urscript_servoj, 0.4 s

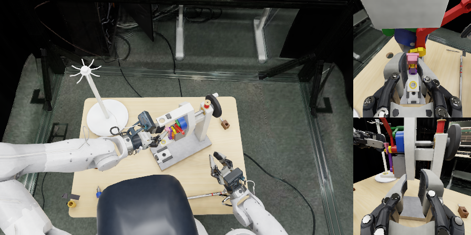R joints -139 -30 93 -124 -52 -3 -38, 351 -210 260, 79 53 29, 55 -83 1, 18. L joints -17 -51 42 -115 -4 8 22, 436 -27 301, 46 -85 -25, -88 -48 0, 15. Camera 17 -44 1255, 44 -3 -90, -1 -100 2
servoj([-2.4217, -0.5287, 1.6221, -2.1628, -0.9021, -0.0440, -0.6575]) # right
rq_move(218) # right
servoj([-0.2915, -0.8870, 0.7371, -2.0153, -0.0778, 0.1322, 0.3757]) # left
rq_move(225) # left

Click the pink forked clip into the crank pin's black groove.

rq_move(217) # right
servoj([-0.2881, -0.8860, 0.7370, -2.0183, -0.0742, 0.1369, 0.3744]) # left
rq_move(204) # left
